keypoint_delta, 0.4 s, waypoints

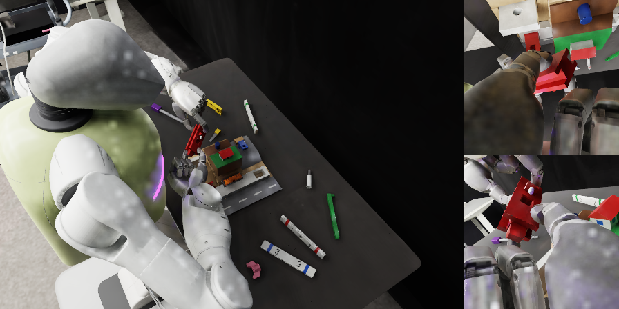R -122 846 658, 13 -30 94, 89 -39 -25, 24, tips -41 -76 199, -38 -107 197, -20 -74 103, 1 -77 96, 20 -84 87. L -104 832 730, 36 89 -29, 83 -44 -34, 26, tips -45 75 199, -42 110 199, -20 74 102, 0 76 96, 18 82 86. Camera 1023, 0 80 60, 100 0 0

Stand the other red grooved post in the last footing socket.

R500500500522490494479509505 L497492507513493494489507504t497494502i498506502
